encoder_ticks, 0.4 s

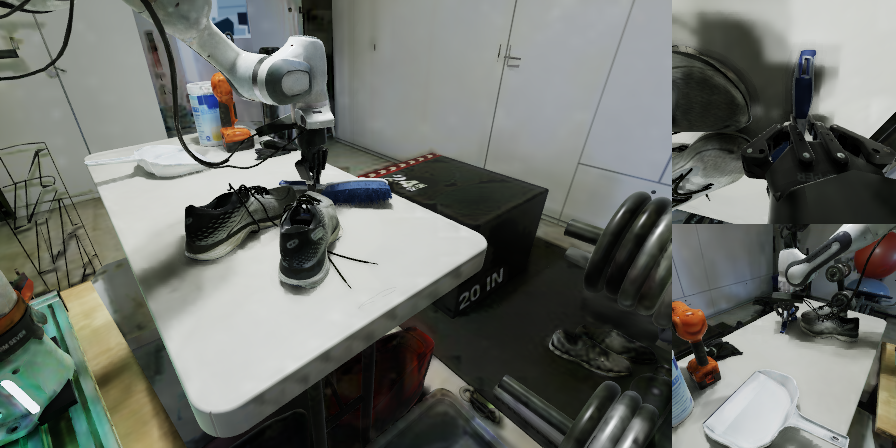R joints 13 30 -9 -99 6 129 69, 662 59 19, -1 0 -100, 93 37 -1, 23. Camera 134 -600 403, 58 63 -51, 73 -69 -3
2196,2391,1945,916,2119,3518,2830,23

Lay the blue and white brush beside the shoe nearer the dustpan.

2195,2386,1943,924,2117,3504,2830,0
